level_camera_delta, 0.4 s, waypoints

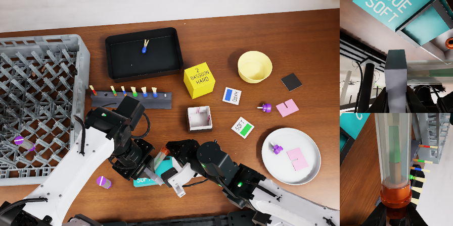R -4 784 199, -70 49 51, -40 -87 30, 19. L -67 764 124, 40 87 -30, 60 0 80, 16. Camera 915, -1 93 36, 100 1 0

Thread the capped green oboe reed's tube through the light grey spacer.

R500500500500500500495 L508500510499500501484
